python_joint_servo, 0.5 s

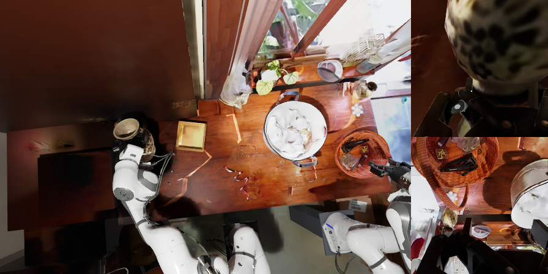R joints -3 -63 -8 -161 -2 126 -8, 346 -333 225, 47 3 -88, 1 100 4, 89. L joints -76 -36 107 -102 4 155 37, 609 756 241, 77 6 -64, -11 99 -4, 81. Camera 398 443 1401, 13 -2 -99, -12 -99 0
right.servo_j([-0.059, -1.105, -0.141, -2.813, -0.031, 2.198, -0.144])
right.gripper.move(0.089)
left.servo_j([-1.318, -0.621, 1.863, -1.773, 0.065, 2.698, 0.639])
left.gripper.move(0.081)

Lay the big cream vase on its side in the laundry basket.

left.servo_j([-1.417, -0.529, 1.934, -1.635, 0.078, 2.536, 0.570])
left.gripper.move(0.042)
